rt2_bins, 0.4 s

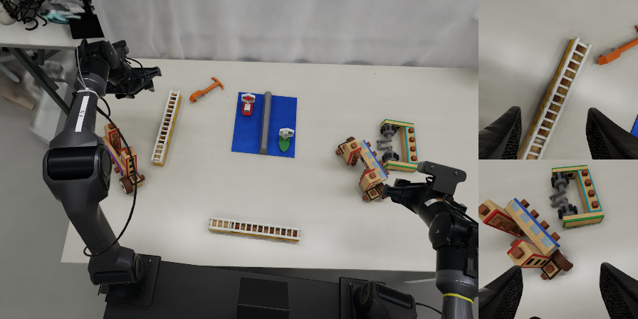R 249 -351 230, 63 -11 -77, -17 -99 0, 62. L 464 347 187, 30 -11 -95, 35 -91 22, 52. Camera -38 35 950, 39 3 -92, 11 -99 2

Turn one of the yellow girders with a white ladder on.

0 128 128 128 128 128 128 94 145 105 119 157 131 80 122
